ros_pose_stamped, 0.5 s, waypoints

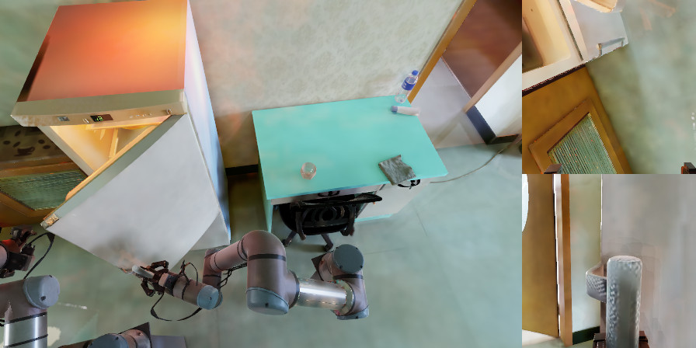R 234 312 186, 63 76 -19, 77 -64 1, 24. L 360 570 424, 46 8 -89, -75 56 -34, 87. Camera -138 -43 1331, 47 -17 -86, -35 -94 0
right_pose: {position: {x: 0.2341, y: 0.3120, z: 0.1861}, orientation: {x: -0.696, y: -0.330, z: -0.578, w: 0.268}}
right_gripper: {position: 0.0241}
left_pose: {position: {x: 0.3601, y: 0.5704, z: 0.4238}, orientation: {x: -0.460, y: 0.855, z: -0.076, w: 0.227}}
left_gripper: {position: 0.0872}

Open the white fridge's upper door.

right_pose: {position: {x: 0.2062, y: 0.2854, z: 0.1912}, orientation: {x: -0.692, y: -0.341, z: -0.571, w: 0.282}}
right_gripper: {position: 0.0002}
left_pose: {position: {x: 0.3608, y: 0.5708, z: 0.4242}, orientation: {x: -0.506, y: 0.829, z: -0.086, w: 0.221}}
